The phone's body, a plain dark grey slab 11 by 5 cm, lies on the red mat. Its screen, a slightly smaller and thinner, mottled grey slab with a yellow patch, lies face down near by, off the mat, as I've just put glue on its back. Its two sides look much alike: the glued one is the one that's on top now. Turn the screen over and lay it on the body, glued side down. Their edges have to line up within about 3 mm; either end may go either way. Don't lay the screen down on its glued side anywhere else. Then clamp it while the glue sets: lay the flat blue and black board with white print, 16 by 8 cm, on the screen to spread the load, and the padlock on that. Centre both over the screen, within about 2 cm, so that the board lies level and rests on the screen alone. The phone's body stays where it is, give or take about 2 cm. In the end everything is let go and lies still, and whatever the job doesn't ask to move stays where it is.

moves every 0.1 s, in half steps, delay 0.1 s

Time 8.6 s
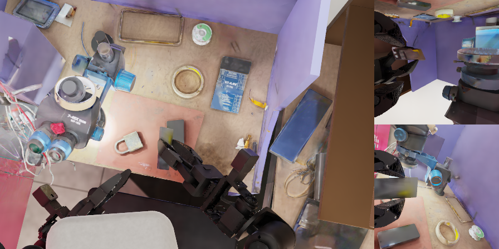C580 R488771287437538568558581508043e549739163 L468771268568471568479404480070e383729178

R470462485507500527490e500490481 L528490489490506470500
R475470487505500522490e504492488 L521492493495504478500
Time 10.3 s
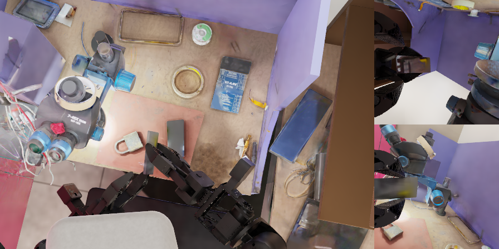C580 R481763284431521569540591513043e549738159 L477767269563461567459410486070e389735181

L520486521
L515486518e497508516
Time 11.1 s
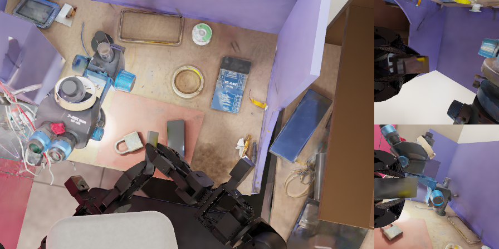C580 R481763284431521569540591513043e549738159 L481765274563461567459410485040e391737184

L498498501500500500460
hold
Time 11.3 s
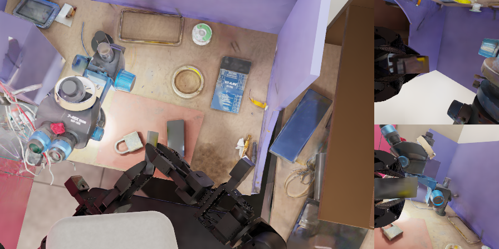C580 R481763284431521569540591513043e549738159 L481765274563461567459410485040e391737184

hold
hold
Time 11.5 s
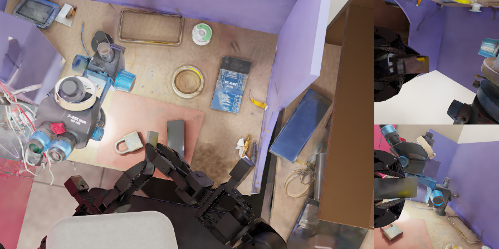C580 R481763284431521569540591513043e549738159 L481765274563461567459410485040e390737184

hold
R502500499500500500529
R502500499500500500529
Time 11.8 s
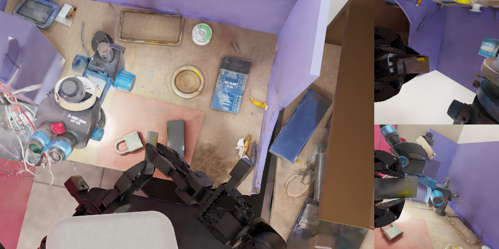C580 R481763284431521569540591513044e549738159 L481764274563461567459410485040e390737184

R502502499500500500526
R499500498500500500512
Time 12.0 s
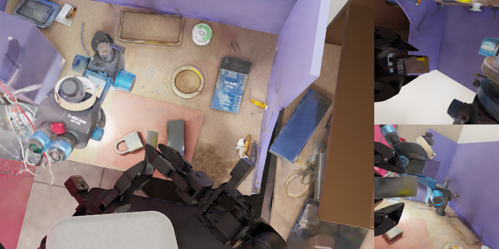C580 R482763284431521569540591513064e549738159 L481764274563460567459410485040e390737184

hold
hold
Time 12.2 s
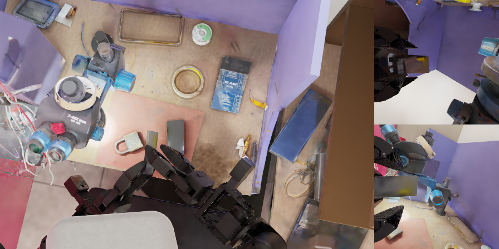C580 R482763284431521569540591513071e549738159 L481764274563460567459410485040e390737184

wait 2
R529496480499500496500
R556492460498500494500
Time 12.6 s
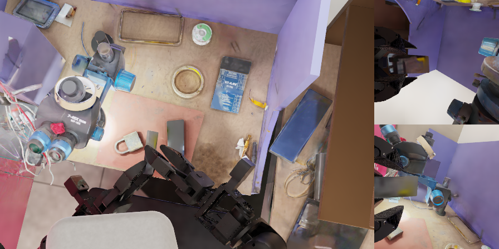C580 R482763283431522569541591512071e550737158 L481764274563460567459410485040e390737184

R574524494494506475500 L500514500499498511490
R576554538486510458500 L503526501501496523490
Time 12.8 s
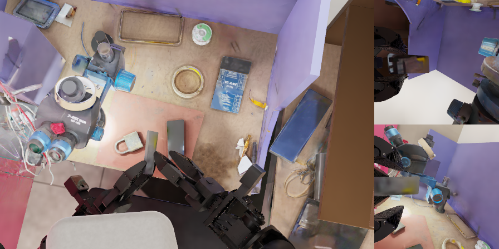C580 R489763280433526569545589510071e553734156 L481765274563462567461409485040e390737183

R571552567487510456500 L501536504501494535490
R564550578489508455500 L502546506499492542490
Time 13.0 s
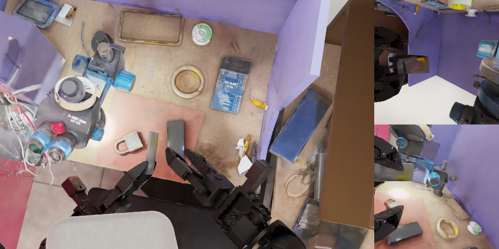C580 R497770284441541569559580503071e556735159 L482769274566469568471406485040e390736182

R558552580489508455521 L499548504501492546490
R556548580489508455521 L501548504499492549490e491486486
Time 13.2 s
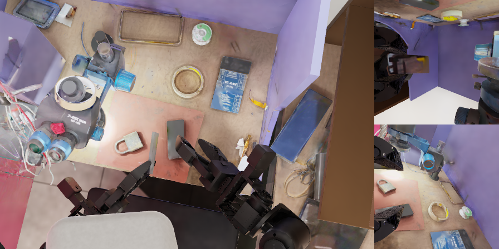C580 R504777292452554569572569497073e557739168 L482775274569481570488402485040e389734180

R556546580489508453516e486534604 L502544506499490547490e494490487
R555544583487508454506e480530610 L506542500501492546490
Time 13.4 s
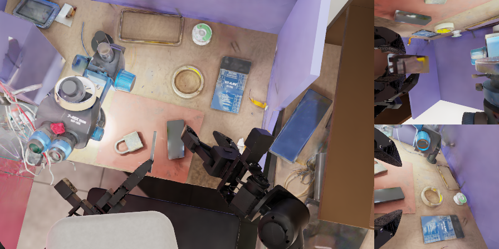C580 R511783299465565567583554491088e557742178 L481781276568494573508401485040e389733178

R554542585487510456500 L506540498501492546490
R554542585489510455500 L506534500500492544490
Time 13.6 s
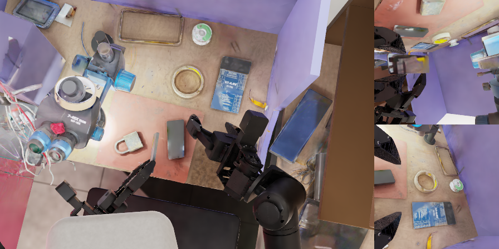C580 R518789307480574564591538485092e555745189 L481786276566507575527405485040e389732177

R547540577488508458500 L506530500498492545490
R544538570487506460500 L505526503499490547490
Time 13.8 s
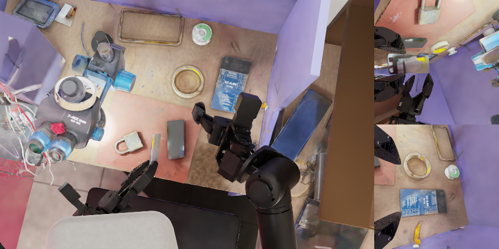C580 R526795317499580560596517478092e553746202 L481792276560522577548413487040e391731175

R532526557492504469500 L506520500501492546490e511506501
R523520543495504478500e501486561 L506520500500492544490e509510509
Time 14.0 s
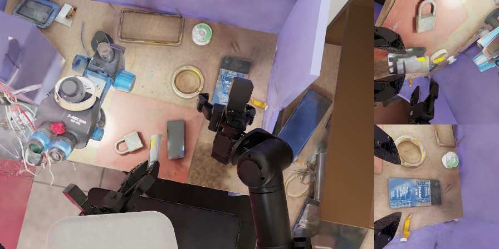C580 R529798322508582557597507476092e551745209 L481794276554531578560421489040e392732174

R509512522496502489500e511488534 L508516499500494544490
R503502508 L510514499500492544490
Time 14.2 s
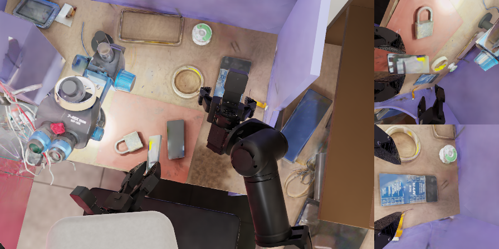C580 R531799325514582556597501475092e551744214 L480798276545540579574434491040e393732175

L511510501501492546490
L511512501500492544490e527526525
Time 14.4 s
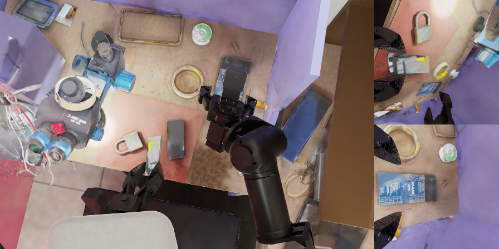C580 R531800326515582555597500475092e552744215 L480800275535548581585448494040e396734175

L509510503500492544490e525532536
Re518492504 L515512501501496546490
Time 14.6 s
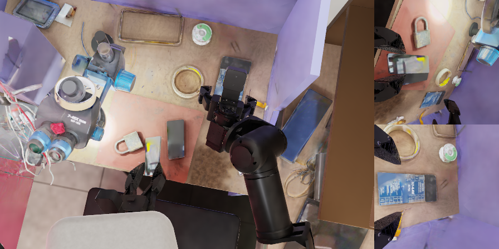C580 R531800326515582555597500475092e552744215 L479802275522554581594465498040e399736177

Re521492506 L513510502501496540490
L513508500501494534490e535526535
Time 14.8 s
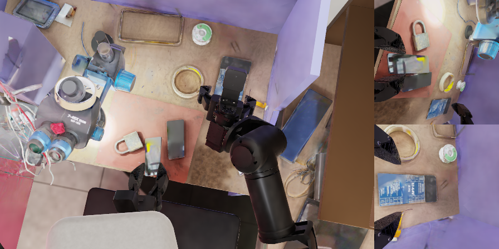C580 R531799326515582555597500475092e554743215 L480804275511557582598482500040e403739180

L509506501500496525490e520526542
L516500503502500518490
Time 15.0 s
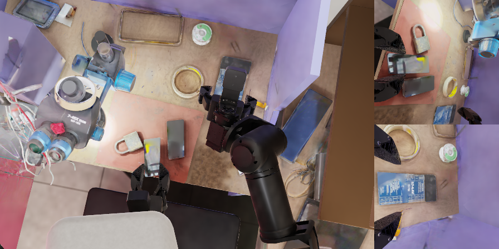C580 R532799326515582555597499475092e554743216 L479805275502558581600494503040e406741182

L509500501501500510490
L511498501e502506512
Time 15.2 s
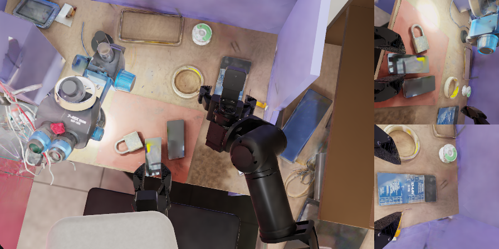C580 R531799326515582556597499475092e554743216 L480806275498558582600500503040e408743185

L505496503e496504512
L505496503
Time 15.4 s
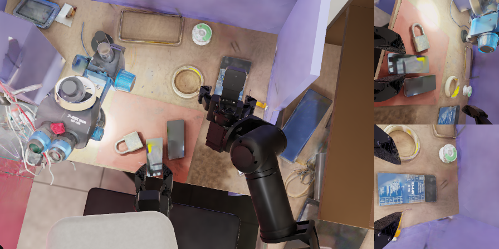C580 R531799326515582555597499475092e554743216 L480806275498558581600501503040e408743186

L504496501
L504496499
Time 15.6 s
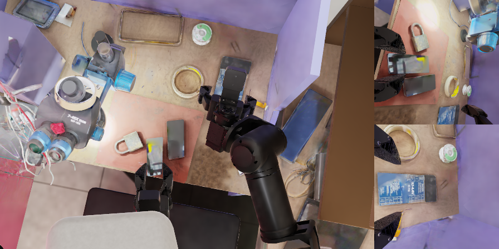C580 R531799326515582555597499475092e554743216 L480806275498558582600501502040e408743186

L504498499
hold
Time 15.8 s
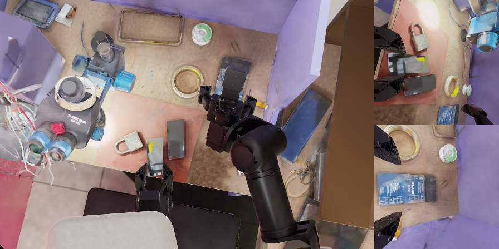C580 R531799326515582555597499475092e555743216 L481806275498558582600500502040e408743186

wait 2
L519500519
L537500536
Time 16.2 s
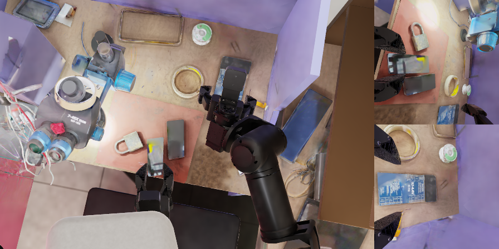C580 R531799326515582555597499475092e555743216 L481806276498558582600500502040e409744187

L547498546e535524556
L546500544e532524565
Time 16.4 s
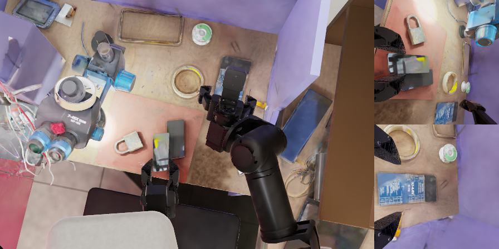C580 R531799326515582555597499475092e555743216 L485806279498558581600500503040e412745190

L540500539
L533504529
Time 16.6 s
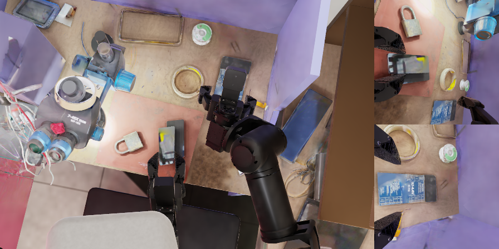C580 R531799326515582555597499475092e555743216 L490806284498558582600500503040e415747196

L522512516
L515514512e503510547
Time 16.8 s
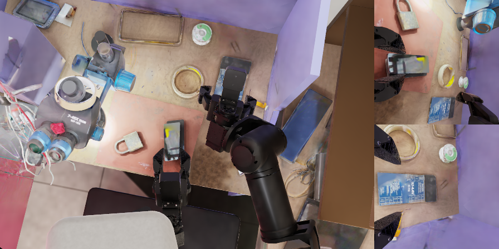C580 R531799326515582555597499475092e555743216 L493807286498557582600500502040e418748199

L508512510e494510551
L508506512503500501490
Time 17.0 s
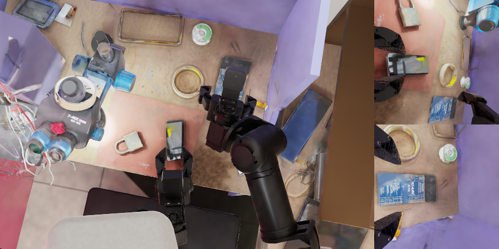C580 R531799326515582555597499475092e555743216 L494808287498558581600500503040e418749202

L505506503
L504502499e499502509
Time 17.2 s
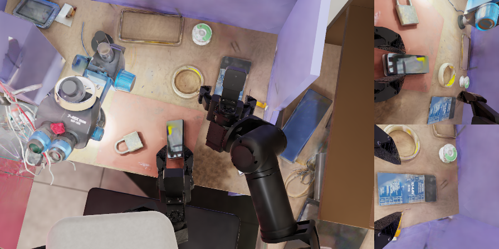C580 R531799326515582555597499475092e555743216 L494809288497557582600500503040e418750205

Le495502510
hold
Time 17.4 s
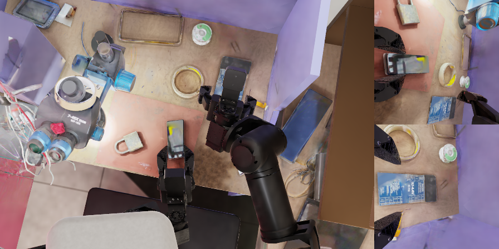C580 R531799326515582555597499475092e555743216 L495808288497558582600500504040e418750206

hold
hold
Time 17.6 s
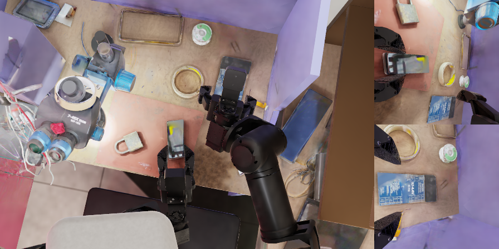C580 R531799326515582555597499475092e555743216 L495808288497557582600500504040e418750206

hold
L497506499
L497508497
L499506496
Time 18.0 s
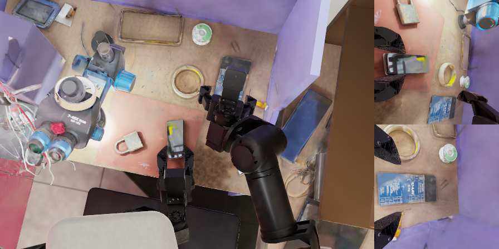C580 R531799326515582555597499475092e555743216 L494809288497557582600500504040e418750206

Le491502511
L499502498500502500518e491502511
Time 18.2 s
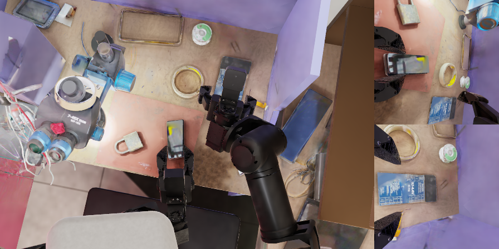C580 R531799326515582555597499475092e555743216 L494809288497558582600500504040e418750206

L500500500500502500518
L499500498500502500516
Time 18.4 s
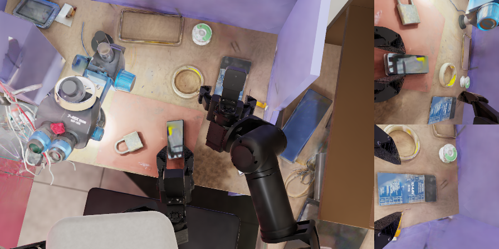C580 R531799326515582555597499475092e555743216 L494809288497557582600500503045e417750207

L501500497500502500507
hold
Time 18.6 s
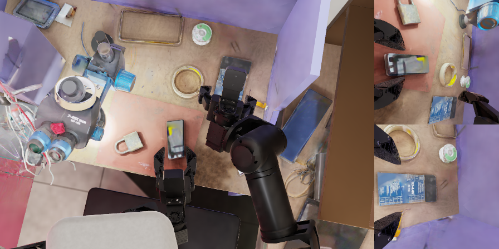C580 R531799326515582555597499475092e555743216 L494810288498557582600500503056e417750207

hold
hold
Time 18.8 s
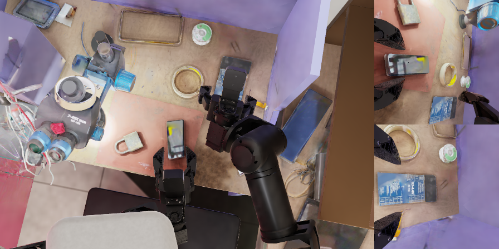C580 R531799326515582555597499475092e555743216 L494810287498557582600500503057e417750207

hold
L499482485
L497462472
L463462453
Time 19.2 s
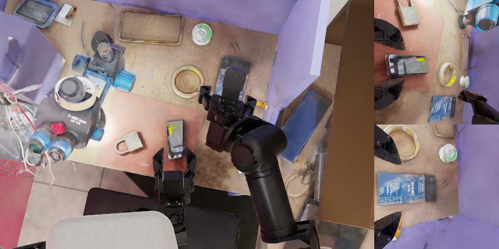C580 R531799326515582555597499475092e555743216 L494807286498557582600500503057e415750206

L429472444500498500500
L405486437
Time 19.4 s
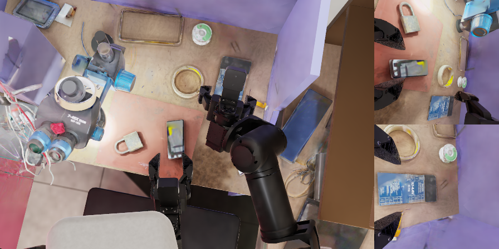C580 R531799326515582555597499475092e555743216 L489803281498557582600500503057e410749204

L404488439
L400492441500498500500e413458441
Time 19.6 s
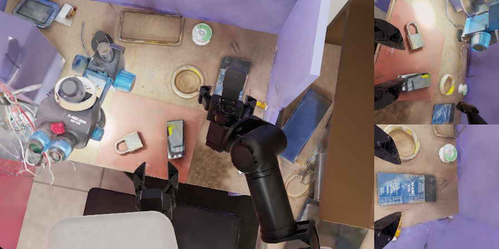C580 R531799326515582555597499475092e555743216 L480802275497557582600500503057e401746199

L400494441e420450436
L396498440498496501500
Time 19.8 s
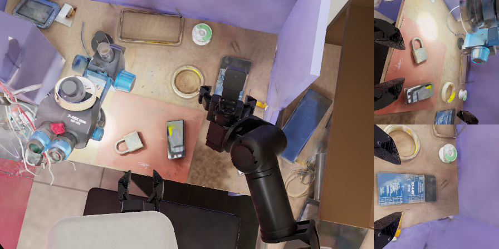C580 R531799326515582555597499475092e555743216 L470800269497557582600499504057e391742194

L395496444
L397494444498498501500
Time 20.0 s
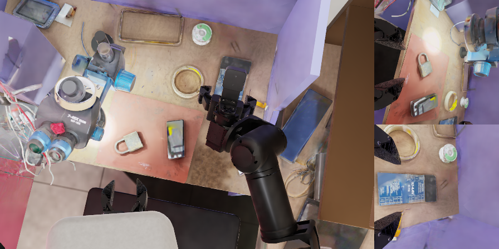C580 R531799326515582555597499475092e555743216 L460800263496557582600499505057e383736190

L397494444e431430464
L412496451501498502500e448436465
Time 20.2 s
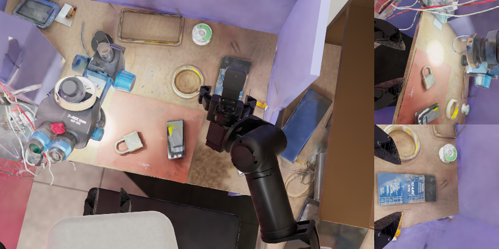C580 R531799326515582555597499475092e555743216 L449799258496557582600499505057e375730188

L420498457
L454500477
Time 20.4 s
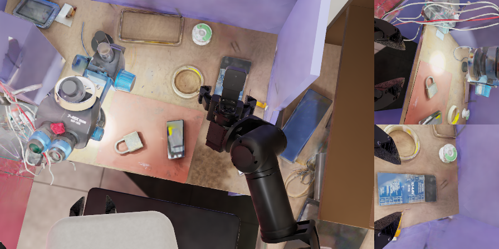C580 R531799326515582555597499475092e555743216 L441798253496557582600499506057e370724185

L483502493
hold
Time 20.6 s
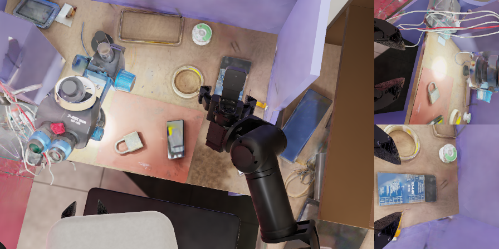C580 R531799326515582555597499475092e555743216 L438799251495557582600500506057e368721185

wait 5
R506522519
R513544540
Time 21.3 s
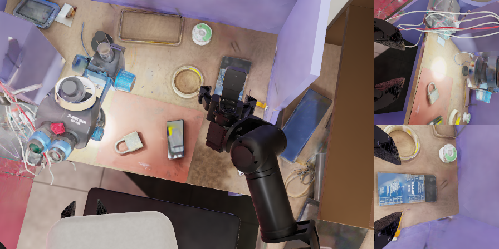C580 R532800326515582556597500475092e555743216 L437799251495557582600500506057e368721185

R515554544
R510554543
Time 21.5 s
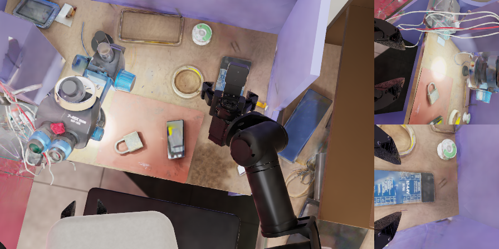C580 R534805331515582556597500475092e554742219 L437799251495557582600500506057e368721185

R506546530
R503536516
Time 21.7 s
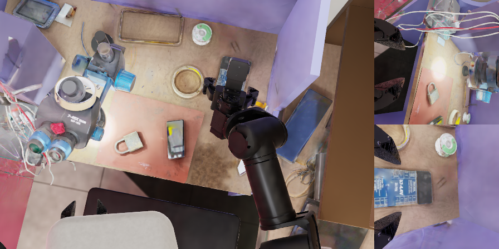C580 R535811335515582556597500475092e553741223 L437799251495557582600500506057e368721185

R499528509
R498522507
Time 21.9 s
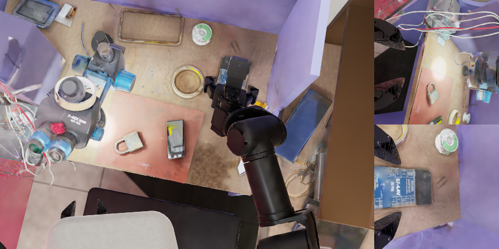C580 R535815336515582555597499475092e552740224 L437799251495557582600500506057e368721185

R497510503e507494508
Re509494503
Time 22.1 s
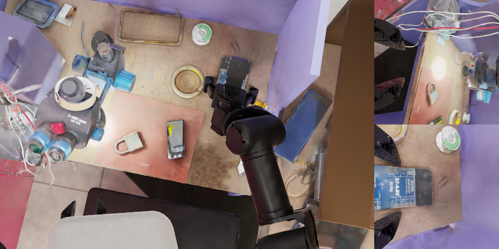C580 R535816337514582555597500475092e553740225 L437799251495557582600500506057e368721185

R502500499500500500460
R500500500500500500460
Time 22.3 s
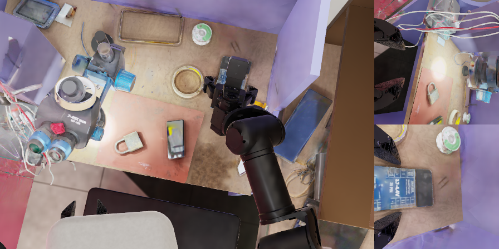C580 R535816337515582555597500475089e553740225 L437799251495557582600500506057e368721185

R500500500500500500460
R499504498498500501460
